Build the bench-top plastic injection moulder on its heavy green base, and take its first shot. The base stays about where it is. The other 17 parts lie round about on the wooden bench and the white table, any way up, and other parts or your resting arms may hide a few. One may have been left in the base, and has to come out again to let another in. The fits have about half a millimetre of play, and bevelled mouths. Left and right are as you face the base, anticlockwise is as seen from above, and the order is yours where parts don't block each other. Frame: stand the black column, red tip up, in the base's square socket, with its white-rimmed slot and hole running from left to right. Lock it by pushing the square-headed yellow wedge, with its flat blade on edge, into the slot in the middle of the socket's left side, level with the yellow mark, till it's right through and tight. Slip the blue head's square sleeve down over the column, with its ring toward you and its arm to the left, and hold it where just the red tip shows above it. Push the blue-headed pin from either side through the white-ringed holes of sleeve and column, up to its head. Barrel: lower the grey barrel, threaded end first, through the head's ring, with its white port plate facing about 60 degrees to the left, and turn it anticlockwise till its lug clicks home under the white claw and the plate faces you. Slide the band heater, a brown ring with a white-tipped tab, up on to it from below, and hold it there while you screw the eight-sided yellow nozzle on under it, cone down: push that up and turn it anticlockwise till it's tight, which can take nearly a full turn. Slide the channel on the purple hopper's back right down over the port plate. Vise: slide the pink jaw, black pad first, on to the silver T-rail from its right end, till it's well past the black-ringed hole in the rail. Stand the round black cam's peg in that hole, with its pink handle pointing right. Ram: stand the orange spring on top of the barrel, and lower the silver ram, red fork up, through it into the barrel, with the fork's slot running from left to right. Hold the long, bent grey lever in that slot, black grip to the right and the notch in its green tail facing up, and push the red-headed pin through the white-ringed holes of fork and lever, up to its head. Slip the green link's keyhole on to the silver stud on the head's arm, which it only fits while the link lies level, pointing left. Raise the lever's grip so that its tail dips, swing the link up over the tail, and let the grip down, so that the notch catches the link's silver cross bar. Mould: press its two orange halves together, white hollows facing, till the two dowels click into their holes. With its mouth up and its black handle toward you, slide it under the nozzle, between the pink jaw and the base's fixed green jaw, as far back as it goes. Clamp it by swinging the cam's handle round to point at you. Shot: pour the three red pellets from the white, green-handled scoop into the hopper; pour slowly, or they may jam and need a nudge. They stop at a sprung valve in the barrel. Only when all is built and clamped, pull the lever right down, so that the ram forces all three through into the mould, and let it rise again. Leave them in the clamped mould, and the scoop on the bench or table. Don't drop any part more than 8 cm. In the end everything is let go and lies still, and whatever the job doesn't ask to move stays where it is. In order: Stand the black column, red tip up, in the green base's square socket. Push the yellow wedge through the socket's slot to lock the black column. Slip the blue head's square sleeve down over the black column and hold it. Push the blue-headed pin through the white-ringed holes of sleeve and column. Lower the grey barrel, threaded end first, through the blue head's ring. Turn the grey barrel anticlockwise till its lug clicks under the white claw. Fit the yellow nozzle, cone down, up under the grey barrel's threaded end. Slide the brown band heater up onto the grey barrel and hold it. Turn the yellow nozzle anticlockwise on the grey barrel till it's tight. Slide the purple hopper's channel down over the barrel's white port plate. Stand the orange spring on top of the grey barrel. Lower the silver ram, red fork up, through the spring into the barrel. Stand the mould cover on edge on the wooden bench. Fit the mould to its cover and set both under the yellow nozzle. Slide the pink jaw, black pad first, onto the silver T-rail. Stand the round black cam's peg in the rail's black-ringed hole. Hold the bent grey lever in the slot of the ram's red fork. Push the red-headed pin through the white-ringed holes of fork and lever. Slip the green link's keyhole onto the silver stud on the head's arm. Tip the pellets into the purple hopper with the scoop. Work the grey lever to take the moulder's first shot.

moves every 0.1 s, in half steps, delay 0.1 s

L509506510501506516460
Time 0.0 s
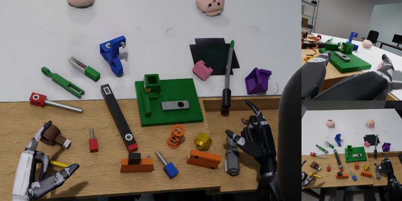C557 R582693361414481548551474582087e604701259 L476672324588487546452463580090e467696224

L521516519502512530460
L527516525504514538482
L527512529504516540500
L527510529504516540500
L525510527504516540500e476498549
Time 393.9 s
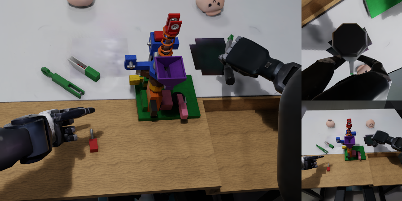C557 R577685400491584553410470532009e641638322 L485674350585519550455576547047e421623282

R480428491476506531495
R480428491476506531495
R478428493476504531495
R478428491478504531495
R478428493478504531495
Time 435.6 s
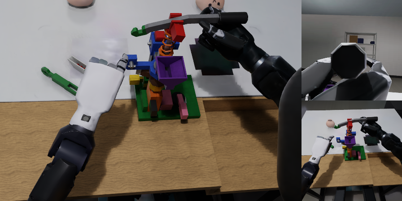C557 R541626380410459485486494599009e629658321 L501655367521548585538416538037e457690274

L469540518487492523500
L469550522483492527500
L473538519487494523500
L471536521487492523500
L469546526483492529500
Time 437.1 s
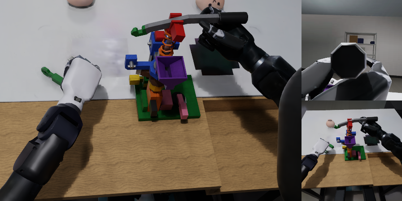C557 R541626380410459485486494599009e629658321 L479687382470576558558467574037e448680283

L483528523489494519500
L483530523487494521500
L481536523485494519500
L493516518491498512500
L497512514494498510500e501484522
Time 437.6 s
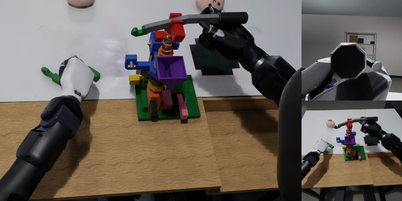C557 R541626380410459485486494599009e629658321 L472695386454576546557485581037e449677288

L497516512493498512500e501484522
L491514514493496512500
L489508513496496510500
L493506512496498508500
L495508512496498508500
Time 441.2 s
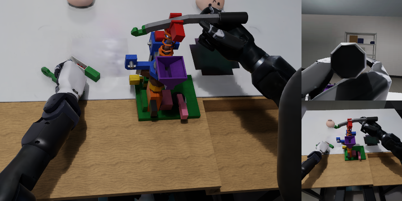C557 R541626380410459485486494599009e629658321 L465710393442573536554500584037e453673295

hold
hold
hold
L500500500500500500461
L500500500500500500461
L500500500500500500486
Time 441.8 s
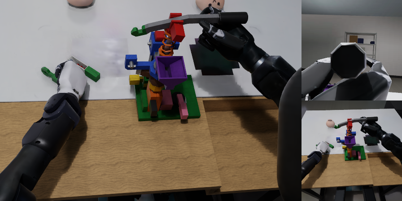C557 R541626380410459485486494599009e629658321 L465710393443573537554500584017e453673295

L500500500500500500489
L500500500500500500489
L500500500500500500489
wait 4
L500472498500500498490
L500446498500500496490
L506442494497500480490
L500448492494500468490
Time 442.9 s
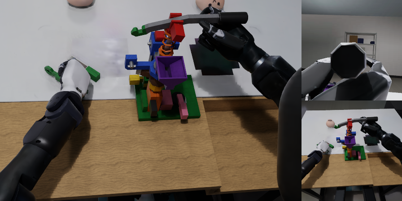C557 R541626380410459485486494599009e629658321 L468706392446576537555498584016e452673295

L501462488494500466490
L501472486492500466490
L505478484492500464490e474482491
L505480482492498464490e472482491
L499476484492498466490
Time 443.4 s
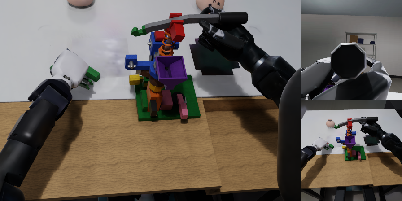C557 R541626380410459485486494599009e629658321 L472698389475591531552486584016e448670294

L501474484492498466490
L503476484492498464490
L507482480492500464490
L509486478492500464490e481490487
L507488478490500463490e479490487
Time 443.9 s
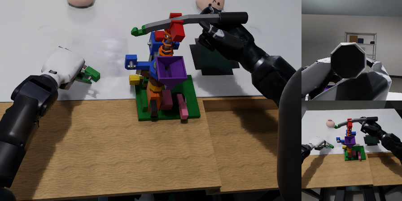C557 R541626380410459485486494599009e629658321 L475692386507596526545474586016e445669292

L501482482492500466490
L503482484492500464490
L505484482492500464490
L507488480490500463490
L509488478490500463490
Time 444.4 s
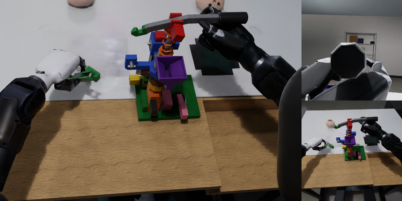C557 R541626380410459485486494599009e629658321 L478688383535592520536467587016e443669290

L511490479490500461490e491504486
L513490479490502461490e493504486
L509488480492500464490
L507488480492500464490
L511486481492502462490
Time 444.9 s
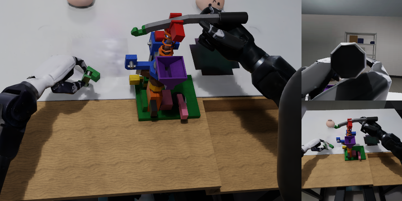C557 R541626380410459485486494599009e629658321 L481683379565574514522464590016e442671286

L513490481490502461490
L517490481490502461490
L517490481490502461490
L517492481490504459490
L517492481490504459490
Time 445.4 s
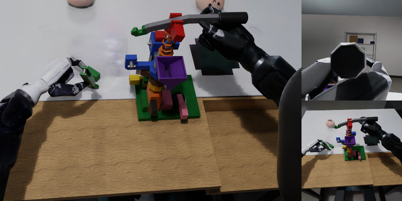C557 R541626380410459485486494599009e629658321 L484679375586550509511465593016e444675283

L515492483490502459490
L515490483492502460490
L517490481492502460490
L517490483492504462490
L517492483490504459490
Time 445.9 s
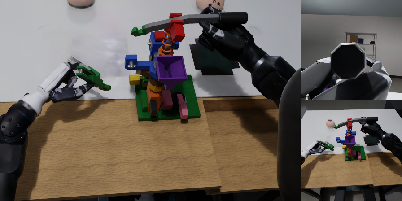C557 R541626380410459485486494599009e629658321 L487676372598519506500469595016e449681281

L515488485490504459490e545536490
L515490485492504460490e549538488
L521488485492504458490
L523492485492504458490
L517488487492504458490
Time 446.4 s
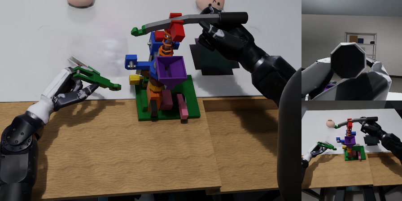C557 R541626380410459485486494599009e629658321 L489673369599486504493477597016e457688279

L515486489492504458490
L514486491494504460490
L514486491494504460490
L512484495494502458490
L512484497494502458490
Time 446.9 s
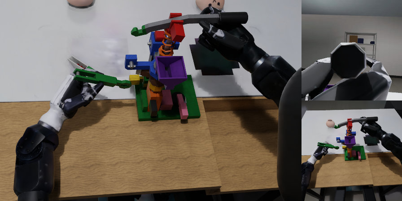C557 R541626380410459485486494599009e629658321 L492669368588454504489487599016e466693277

L510484499494502458490
L510484501494502458490
L506486506496500468490e550512505
L505490510499500478490
L503488512501500480490
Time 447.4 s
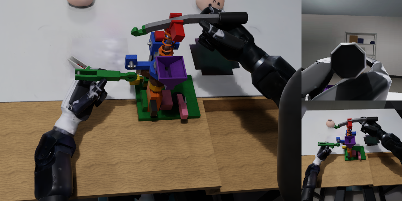C557 R541626380410459485486494599009e629658321 L493666369571430507487496599016e476696276

L505490510501502484490
L502488504501502490490
L500492502
L496492500
L496492500
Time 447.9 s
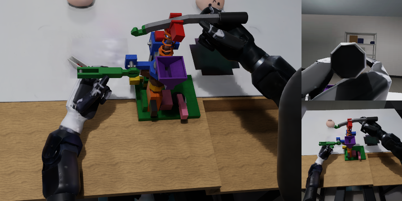C557 R541626380410459485486494599009e629658321 L495666370565425507487498599016e479697278

L496492498
L496494500
L498496500
hold
hold
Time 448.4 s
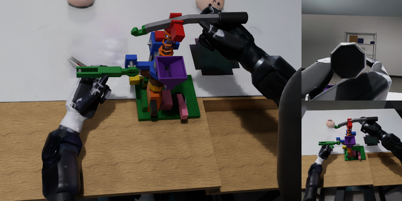C557 R541626380410459485486494599009e629658321 L494665370565424507487498599016e480697278

hold
L498498498
L498496498502498496490
hold
hold
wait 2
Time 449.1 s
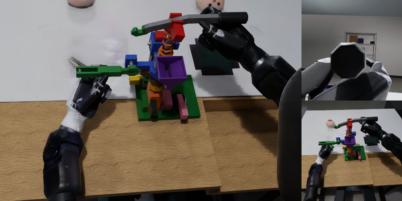C557 R541626380410459485486494599009e629658321 L494665370563423507487498599016e480697278

hold
L500502502
L498502504
L498500504
L500496504
L500496508
L497496512
L497494514
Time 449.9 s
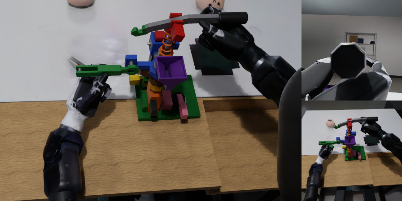C557 R541626380410459485486494599009e629658321 L494665371563423507487498599016e480696279

L497494516
L497496512
L496496508
L496496508
L496496506
